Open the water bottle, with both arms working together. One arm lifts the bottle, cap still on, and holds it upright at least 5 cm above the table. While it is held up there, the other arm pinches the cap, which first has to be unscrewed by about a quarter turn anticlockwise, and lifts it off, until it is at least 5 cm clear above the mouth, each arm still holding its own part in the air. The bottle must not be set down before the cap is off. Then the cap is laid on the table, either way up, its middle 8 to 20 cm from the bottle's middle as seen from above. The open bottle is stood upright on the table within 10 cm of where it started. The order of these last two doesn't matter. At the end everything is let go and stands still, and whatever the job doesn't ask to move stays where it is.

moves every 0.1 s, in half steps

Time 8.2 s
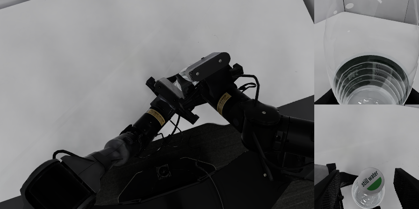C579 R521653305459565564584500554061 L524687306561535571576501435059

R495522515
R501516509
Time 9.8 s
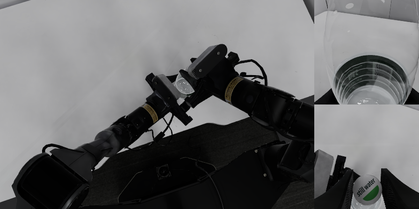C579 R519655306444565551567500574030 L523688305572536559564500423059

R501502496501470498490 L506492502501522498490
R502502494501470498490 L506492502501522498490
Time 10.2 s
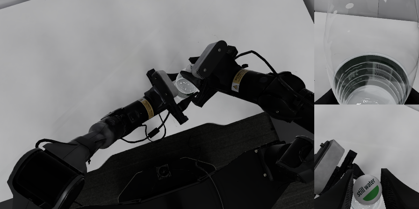C579 R519655306436565541554500584030 L524688305578536550554499416059

R501502492498462499490 L506490500503524497490
R499502491498452499490 L507492498501532496490
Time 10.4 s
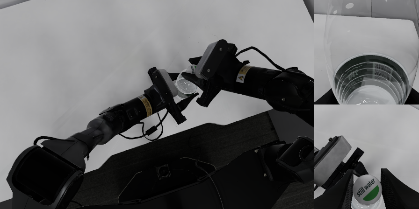C579 R520656305432565534544500590030 L524689305582537545548500412059

R496498492498444499490 L505490497501536496490
R494496492497438501490 L505486497500540494490
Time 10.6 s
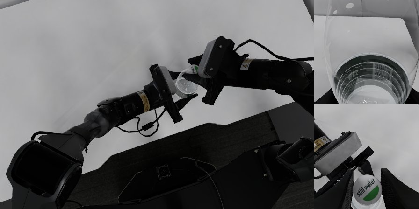C579 R520656305428566523530500595030 L524689305586537536539500408059

R495494490499434502490 L504486495500542494490
R497492491499446502490 L504486495500536494490
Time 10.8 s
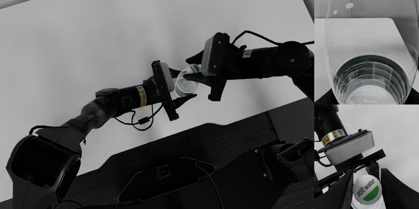C579 R520656305425566510514500599030 L524689305589536526529499404059

R497490491499458502490 L504486495500528494490
R497482495497476501490 L503486497500516494490
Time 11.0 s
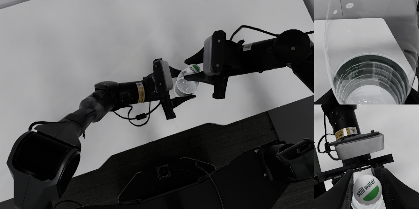C579 R519655304425566502503500600030 L524689304591536520522499402059

R499476497497490501490 L503486499499508496490
R500452500497506501490 L504486501
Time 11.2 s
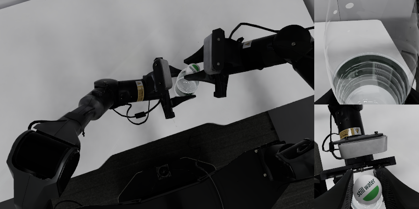C579 R519654304425566500501501600030 L525688304592535518520499402059

R501432503499518502490 L504492501
R501410504499530502490 L502496501
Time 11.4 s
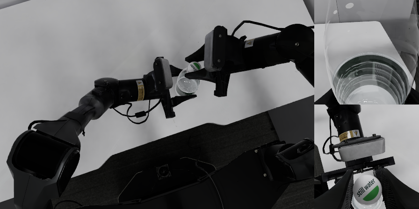C579 R520650305425566504507502600030 L525687304592534517519499402059

R499400502501538503490
R500416500501536503490
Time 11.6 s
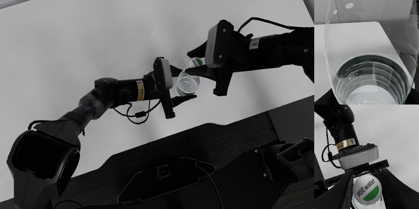C579 R519643305426566512517502599030 L525687304593534517518499402059

R502432501501530503490
R501456503501518503490
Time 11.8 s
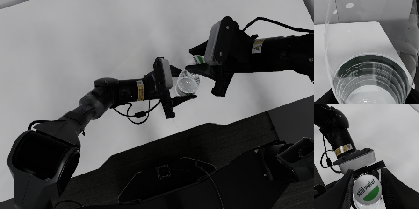C579 R520640305428567517525502597030 L525687304593534517518499402059

R499470502501510503490
R500478500
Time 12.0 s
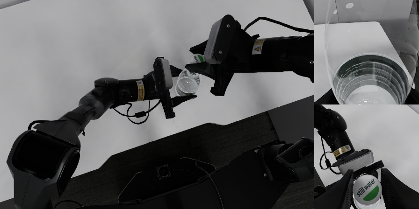C579 R520639305428567519527502596030 L525687304593534517518499402059

R500480500
R500480500
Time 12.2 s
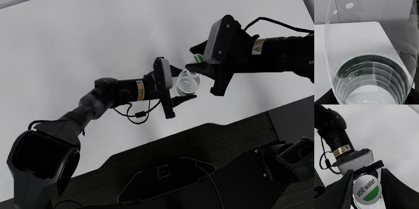C579 R520639305428567519527502596030 L525687304593534517518499402059

R498480499
R501482498
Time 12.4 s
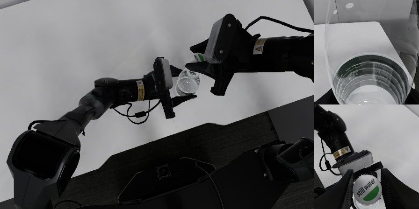C579 R520637305428566520527501596030 L525687304593534517518499402059

R501490498
R501496498
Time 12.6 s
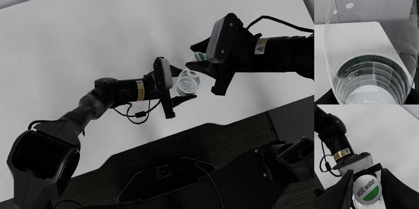C579 R520636305427566520528501596030 L525687304593534517518499402059

hold
hold
R508506507499506497490 L500502500
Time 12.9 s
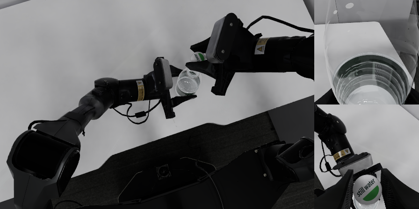C579 R520636305427566520528501596030 L525687304593534517518499402059

R515510513497512495490 L503502499
R533524534496530492490 L506510495
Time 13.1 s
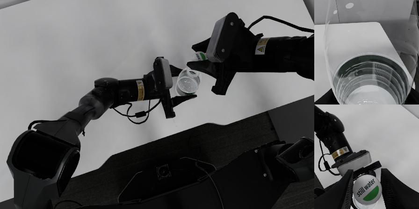C579 R521637306429567522531501595030 L525687304593533517519499402059

R551536552495544490490 L508518494
R564554571494558492490 L507528492
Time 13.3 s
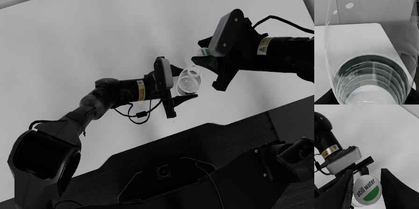C579 R524639310434569530542501591030 L526687304593533518519499402059

R571566581494564492490 L507538492
R570584589497566495490 L505544491
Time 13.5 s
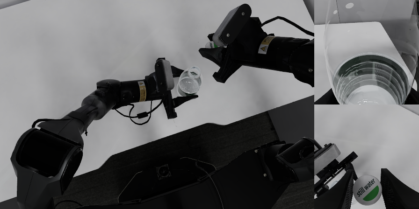C579 R530644316442571540558501582030 L526689304593533518519499402059

R571596594501566496490 L504544489
R564620589504560499490 L504544489
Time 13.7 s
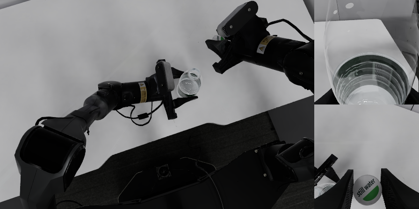C579 R535652323450571550572501570030 L526692304592534518520499402059

R559636584506554502490 L504542489
R549650564505542504490 L504540489
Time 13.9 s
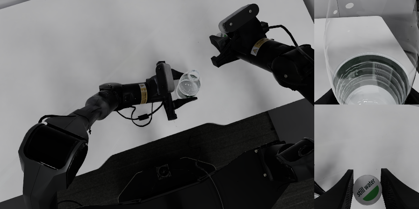C579 R539663330458570558581500558030 L526695304592534519520499402059

R542656547507534504490 L504538489
R540658521507524504490 L504536487
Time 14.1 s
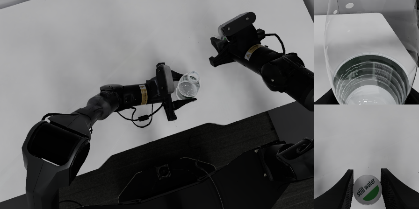C579 R542676333463569562586500551030 L526698304592535519520499402059

R539656502507518504490 L504534489
R535642484505512506490 L506530489
